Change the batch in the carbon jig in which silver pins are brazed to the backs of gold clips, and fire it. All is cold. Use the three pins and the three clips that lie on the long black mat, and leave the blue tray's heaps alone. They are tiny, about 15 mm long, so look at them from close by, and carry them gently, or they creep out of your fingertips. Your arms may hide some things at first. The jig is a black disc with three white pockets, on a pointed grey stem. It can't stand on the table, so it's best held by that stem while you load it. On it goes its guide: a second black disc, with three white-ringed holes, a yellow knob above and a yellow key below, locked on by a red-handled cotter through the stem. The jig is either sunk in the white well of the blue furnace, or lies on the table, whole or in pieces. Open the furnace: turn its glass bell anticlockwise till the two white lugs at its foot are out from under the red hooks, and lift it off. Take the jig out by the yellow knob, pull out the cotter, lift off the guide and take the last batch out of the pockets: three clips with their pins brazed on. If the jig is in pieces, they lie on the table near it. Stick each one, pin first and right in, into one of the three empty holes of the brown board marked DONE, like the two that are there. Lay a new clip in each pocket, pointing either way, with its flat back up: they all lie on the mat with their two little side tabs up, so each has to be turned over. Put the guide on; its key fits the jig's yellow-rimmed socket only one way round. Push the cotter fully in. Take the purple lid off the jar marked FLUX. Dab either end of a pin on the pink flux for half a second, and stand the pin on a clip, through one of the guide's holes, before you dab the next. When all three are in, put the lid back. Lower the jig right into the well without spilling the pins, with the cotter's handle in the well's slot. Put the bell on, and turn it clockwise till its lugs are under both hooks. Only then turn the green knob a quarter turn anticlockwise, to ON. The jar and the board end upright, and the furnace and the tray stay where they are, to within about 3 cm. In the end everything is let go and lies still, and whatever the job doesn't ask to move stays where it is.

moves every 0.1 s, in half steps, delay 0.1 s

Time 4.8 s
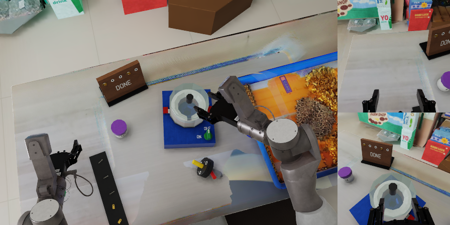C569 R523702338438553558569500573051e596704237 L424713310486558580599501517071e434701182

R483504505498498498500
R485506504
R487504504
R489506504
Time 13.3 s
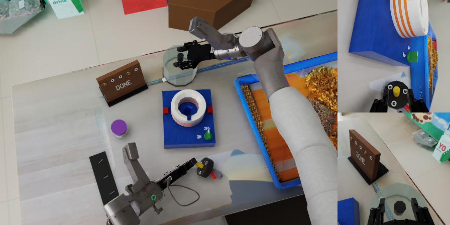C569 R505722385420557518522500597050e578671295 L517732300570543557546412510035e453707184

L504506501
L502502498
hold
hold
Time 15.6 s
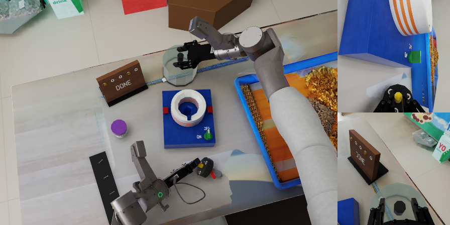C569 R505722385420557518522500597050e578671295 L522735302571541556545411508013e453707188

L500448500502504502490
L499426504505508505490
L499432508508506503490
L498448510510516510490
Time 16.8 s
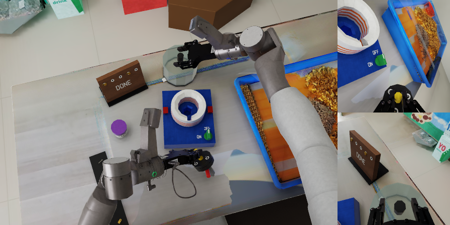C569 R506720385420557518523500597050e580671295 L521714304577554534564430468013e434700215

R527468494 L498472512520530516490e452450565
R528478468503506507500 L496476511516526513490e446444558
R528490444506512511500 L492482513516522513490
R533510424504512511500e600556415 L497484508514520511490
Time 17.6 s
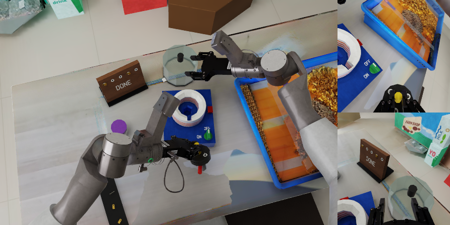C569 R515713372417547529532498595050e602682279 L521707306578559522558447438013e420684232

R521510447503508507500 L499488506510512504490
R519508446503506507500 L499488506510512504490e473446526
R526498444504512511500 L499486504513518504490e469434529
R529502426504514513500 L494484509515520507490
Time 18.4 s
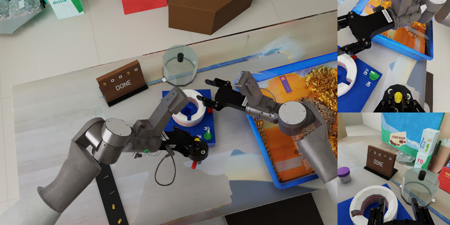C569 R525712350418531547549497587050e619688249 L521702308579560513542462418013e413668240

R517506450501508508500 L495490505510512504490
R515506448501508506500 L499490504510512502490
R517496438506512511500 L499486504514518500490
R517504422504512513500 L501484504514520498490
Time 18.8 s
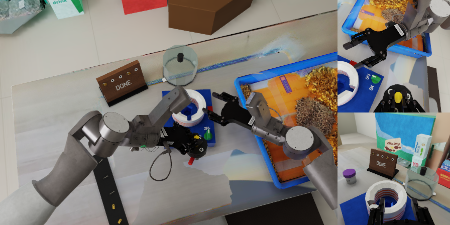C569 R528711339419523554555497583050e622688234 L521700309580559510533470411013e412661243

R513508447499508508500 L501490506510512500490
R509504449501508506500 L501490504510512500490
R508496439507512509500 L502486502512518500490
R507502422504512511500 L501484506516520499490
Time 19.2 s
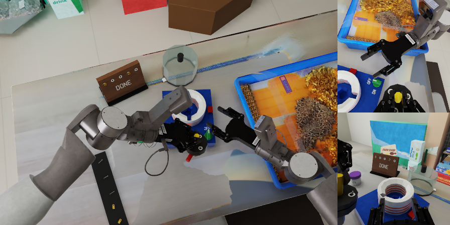C569 R531710329422518560560498580050e623686221 L520698309581558506524476406013e412658245

R505506448499508508500 L501488506510512500490
R494504450499506506500e481490442 L499490504508512499490
R487496445505506505500e476490439 L502488502512516500490
R483498442503508507500 L501488504512514500490
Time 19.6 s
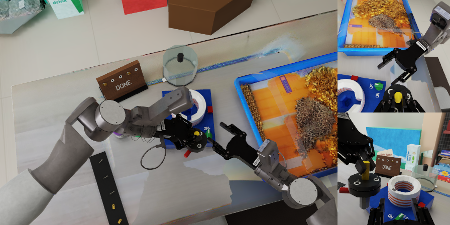C569 R531710316425511566566499575050e621682206 L520695310582557501512485402013e412655247

R486502451501506506500 L502490502510512500490
R489502468 L502494502506508499490
R484502485501504504500 L502492502506508499490
R479498494505508507500 L502492502508510499490
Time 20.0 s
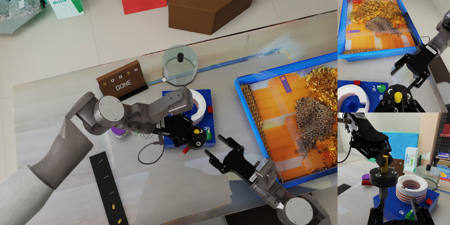C569 R529710308428508568569499573050e618680198 L520694311582557499505491400013e413653248

R476498496505508507500 L502490502508510499490
R480498499503506507500 L502492502506508501490
R482498499503504507500 L502494502504506501490
R484498499503504505500 L502494500504506499490
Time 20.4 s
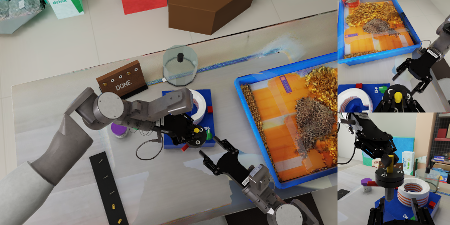C569 R525710308431503572572500569050e613683196 L520692311582557496499496400013e414652249

R486498498502504502500 L502496500504506499490
R486498498503504505500 L502496500504506501490
R486498500503504505500 L502494500504506501490
R490500500 L504494501
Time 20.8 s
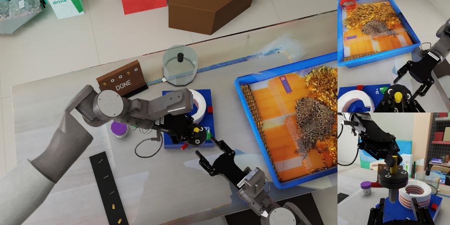C569 R523709308433500574574500567050e610684195 L520692312582557495495498400013e415651250

R494498499
hold
hold
hold
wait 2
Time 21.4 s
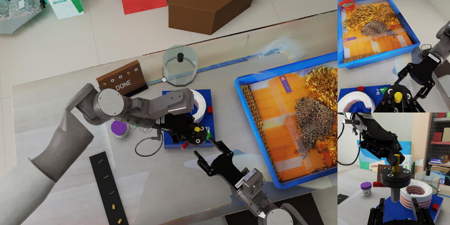C569 R522709307433499575575500567050e609685195 L520691312582557494494499400013e415651250

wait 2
R488502510
R477506518498498502500
R479504519
R481502515
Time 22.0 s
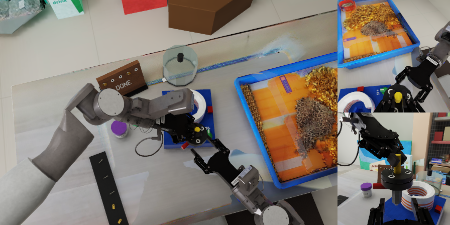C569 R520710309433499574574501567050e608687196 L520691312582557494494499400013e415651250

R484502513
R486502512
R488500508
R491500507
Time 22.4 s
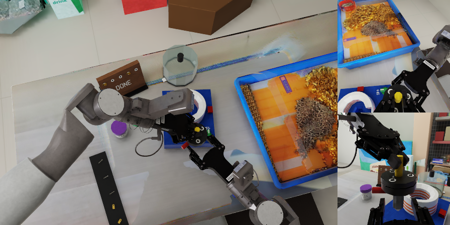C569 R516710312433499574574501567050e605691199 L520691312582557494494499400013e415651250

R492500509
R492500509
R492500509
R493500507
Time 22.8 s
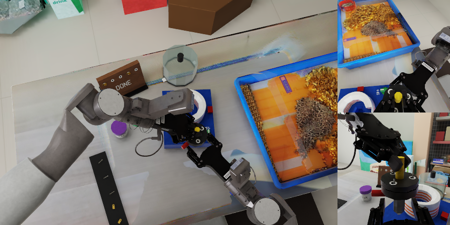C569 R515710314433499574574501567050e604692200 L520691312582557494494499400013e415651250

R497502504500500500460
R500502500500500500460
R500500500500500500462
R500500500500500500481
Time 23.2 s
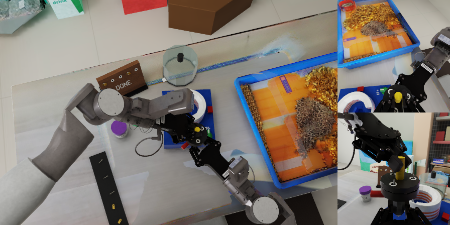C569 R514711314433499574574501567020e604693201 L520691312582557494494499400013e415651250

R500500500500500500482
R500500500500500500482
R500500500500500500482
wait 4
L500500500500500500523
L500500500500500500523
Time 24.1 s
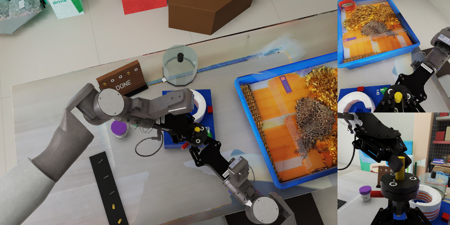C569 R514711314433499574574501567020e604693201 L520691312582557494494499400013e415651250

L500500500500500500518
hold
hold
hold
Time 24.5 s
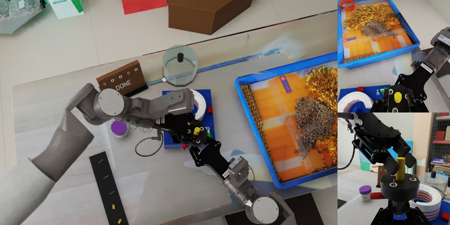C569 R514711314433499574574501567020e604693201 L520691312582557494494499400033e415651250

hold
L482480501
L463460502
L449462503502490498495
L444476497502480498495
R502496502500506500490 L460502485500472498500
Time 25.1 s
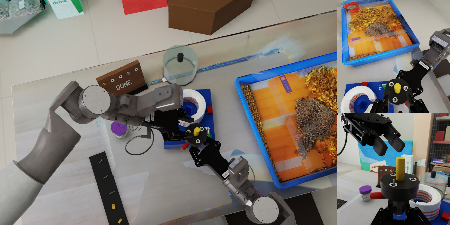C569 R514711314433499574574501567020e604693201 L515685312582557496496500400032e411649248

R503494505500514500490 L479520480499470496500
R504494503500516500490 L489532470499470494500
R504496501500516498490 L487532471499468496500
R504498499500508500490 L489534468499468496500
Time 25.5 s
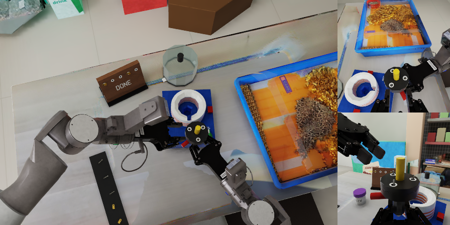C569 R515709315439499579579500561020e601693199 L508688310582555515518501402029e402652235

L489534468499468496500
L494524475498484498500
L495520479498486498500
L494520487500480498500
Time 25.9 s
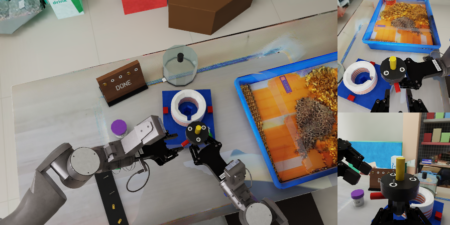C569 R515709315442498581581501558020e599693197 L506693306578553533538500408029e398657224

L495524479498482498500
L497516483498490498500
L501514492500490498500
L504512501500488498500
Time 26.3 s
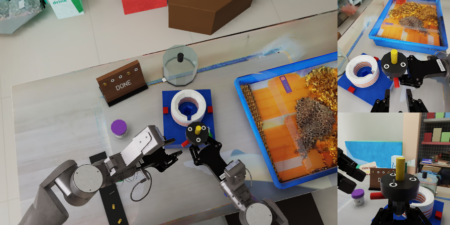C569 R515709315442499581581501558020e599693197 L505697304575552542548500412029e397660219

L509514497498490498500
L509512497500492498500
L509512497500492498500
L507512497500492498500
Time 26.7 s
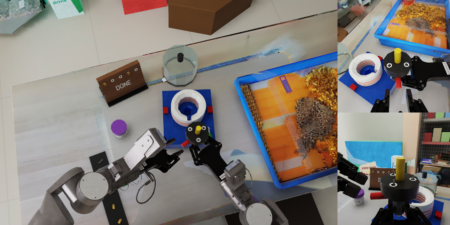C569 R515709315442499581581501558020e599693197 L506699304572551547554501416029e397662218

L507512495498494500500
L505508495
L503504496
hold
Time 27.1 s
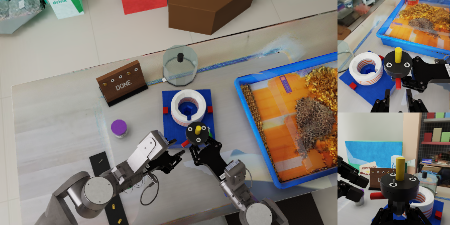C569 R515709315442499581581501558020e599693197 L507700304571550550558501418029e398664218

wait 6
L509504506503500496500
L516508511503498494500
L516510511503498494500
L513508508
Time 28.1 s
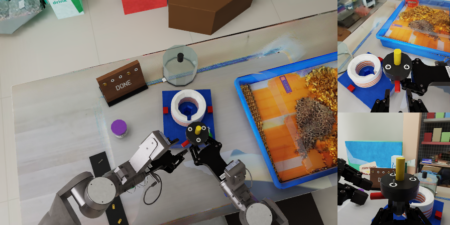C569 R515709315442499581581501558020e599693197 L509701305572548551558500419029e399666219

L507506505
L507504507
L509504510
L510506510
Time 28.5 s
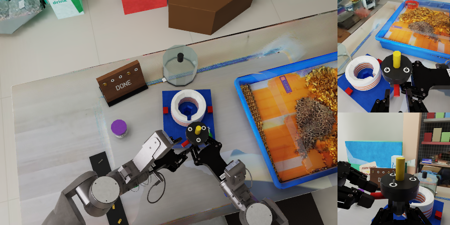C569 R515709315442499581581501558020e599693197 L511702306572547551558499419029e400667220

L509506508502500498500
L503504505502500498471
L500504502500500500471
L500500502500500500483
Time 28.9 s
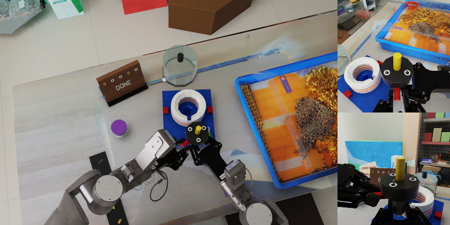C569 R515709315442499581581501558020e599693197 L512703307572546552558500419014e401668221

L500500502500500500491
L500500502500500500491
L500500502500500500491
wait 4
L491500492
L480500486
L460500471
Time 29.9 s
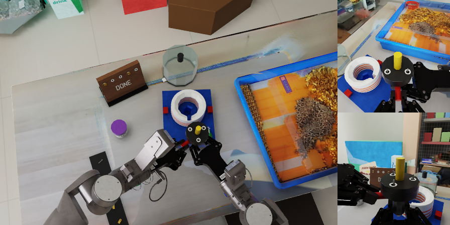C569 R515709315442499581581501558020e599693197 L511703307572546552558500419010e401667220

L446498460
L456498470
L474526475500500502491
L484552473499500504491
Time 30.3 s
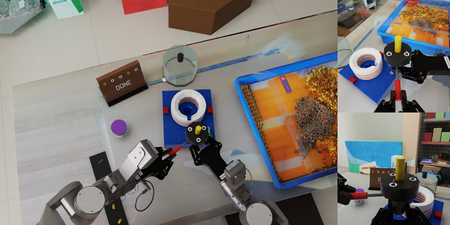C569 R515709315442499581581501558020e599693197 L503704301572546552558500419010e396663211

L487556471
L507554483495498505491
L526560490495498507491
L538562488493500505491
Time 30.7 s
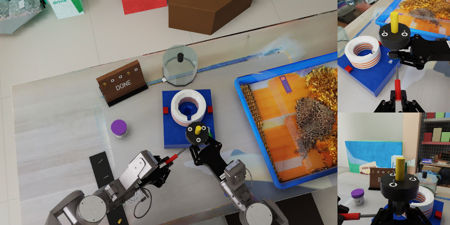C569 R515709315442499581581501558020e599693197 L501713298570549552559501419010e396664208

L538562490495498505491e528546517
L538564492495498505491e532548516
L540562491495498503491
L527556494495498503491
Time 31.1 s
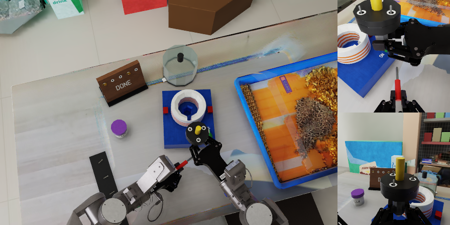C569 R515709315442499581581501558020e599693197 L508725296568554551560500420010e401673213

L519550493495500503491
L511542498
L511534498497500504491
L509526497
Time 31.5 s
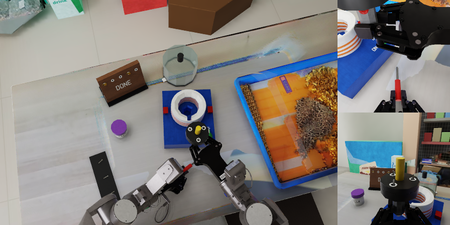C569 R515709315442499581581501558020e599693197 L513736295566557550561500420010e406678215

L509518497
L504516499
L502514498
L502514498
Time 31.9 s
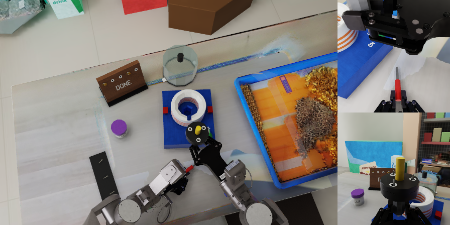C569 R515709315442499581581501558020e599693197 L514740295565558549561500420010e407680216

L502516498
L500516498
L500510498500500500515
L502504498500500500515
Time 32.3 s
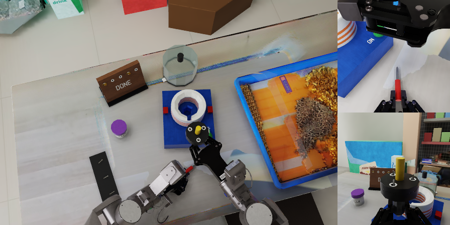C569 R515709315442499581581501558020e599693197 L514743295565558550561500421011e408681216

L502500498500500500513
hold
hold
hold
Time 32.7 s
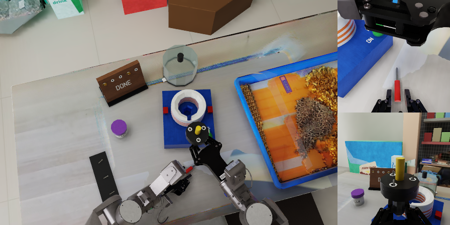C569 R515709315442499581581501558020e599693197 L514743295565558549561500421024e408681216

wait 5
L500480500
L500464500
L490428509502500498506
L478406510502500498506
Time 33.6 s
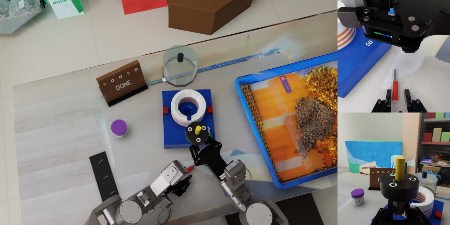C569 R515709315442499581581501558020e599693197 L514739294565558549561499420025e407679216

L473392514
L473394514
L475392516507500497500
L477392516507500497500e482472489
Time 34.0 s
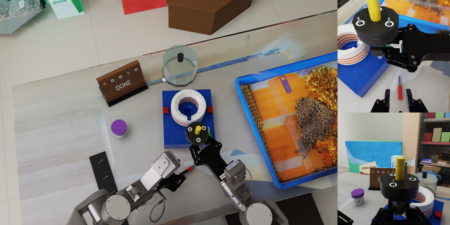C569 R515709315442499581581501558020e599693197 L509719296565558549561499420029e402672215

L486394520507502495500e488480498
L495392528507502493500
L510398538510502490500
L523402546512504488500
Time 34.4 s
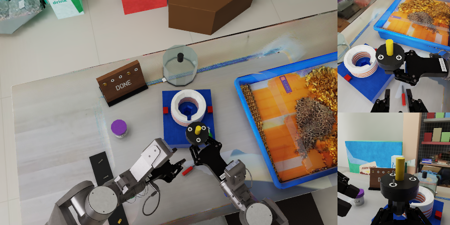C569 R515709315442499581581501558020e599693197 L507700300568553550560499420029e399668215

L528440541510504490500
L523472532507502493500
L519492519
L516494515503500496500
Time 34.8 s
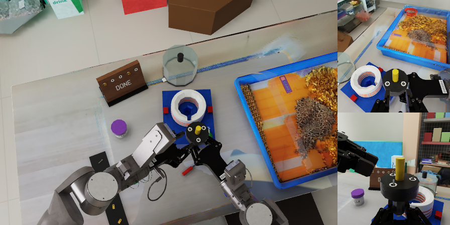C569 R515709315442499581581501558020e599693197 L512689306572546551558500418029e402669221

L514494515
L512496512501500496500
L510496512
L510496512502500498500
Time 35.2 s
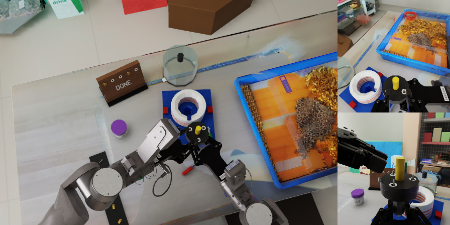C569 R515709315442499581581501558020e599693197 L515688309573544552558500418029e404670224

L510496512
L507498507
L501498504
hold
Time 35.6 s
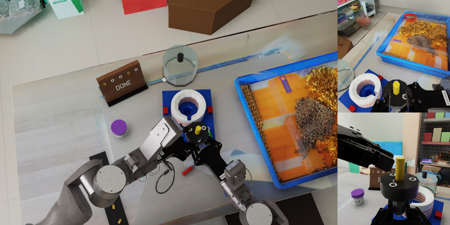C569 R515709315442499581581501558020e599693197 L516688310574543552558500418029e405671226

hold
L507502509500500498500
L512506514
L512508512
L512506510
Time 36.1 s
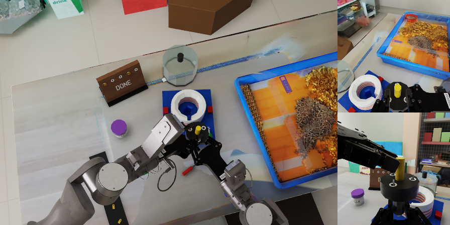C569 R515709315442499581581501558020e599693197 L518689312574543552558500418029e406671227

L507504507
L507504507
L509504508
L511504508
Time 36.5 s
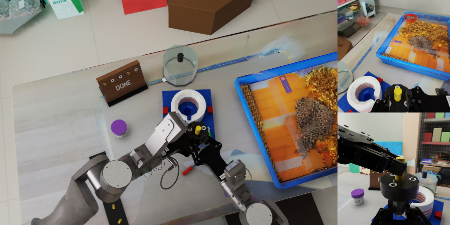C569 R515709315442499581581501558020e599693197 L520690313574543552558500418029e407672228

L509504508
L503502505500500498471
L500500502500500498471
L500500502500500500483
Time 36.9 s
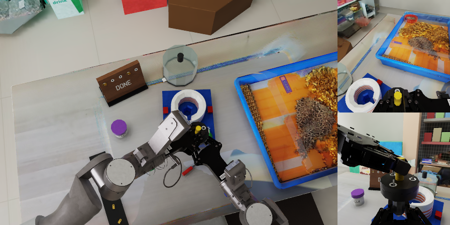C569 R515709315442499581581501558020e599693197 L521690314574542552558500418018e408673230

L500500502500500500489
L500500502500500500489
L500502500500500500489
L498502500
L498500500
L500500500
hold
L500494500
L500486500
L500482502
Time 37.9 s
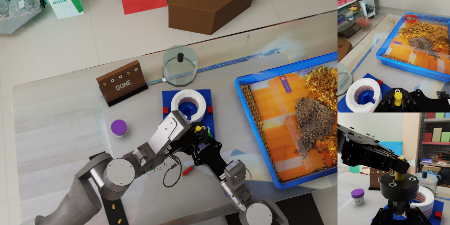C569 R515709315441499581581501559020e599693197 L521690314574542552558500418013e408673230

L500478502
L500446502
L500414500
L477418490502500502490
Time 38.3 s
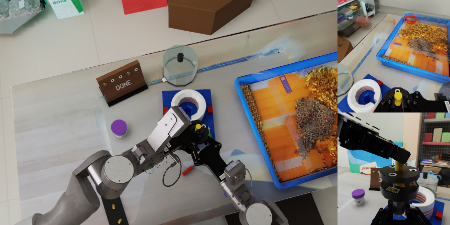C569 R515709315441498581581501559020e599693197 L521684314574543552558499418013e408671231

L455442478499500506490
L449464479497500508490
L453466492491500517490
L451468504483498528490
